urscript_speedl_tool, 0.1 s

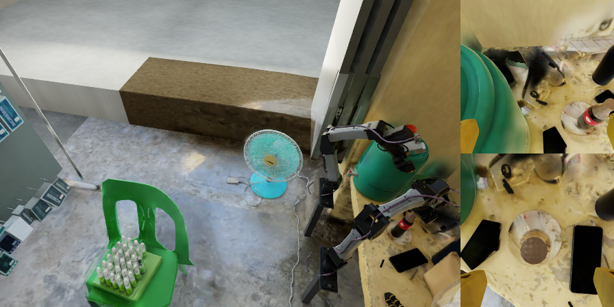R 862 1069 644, 44 88 19, 39 0 -92, 81. L 835 924 821, 81 56 -17, -22 2 -98, 94. Camera 1328, 0 73 69, 100 0 0

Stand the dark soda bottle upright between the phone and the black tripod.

speedl(in_tool([-0.002, -0.002, 0.020, 0.00, 0.00, 0.00]), a=5) # right
rq_move(40) # right
speedl(in_tool([0.000, 0.000, 0.000, 0.00, 0.00, 0.00]), a=5) # left
rq_move(0) # left
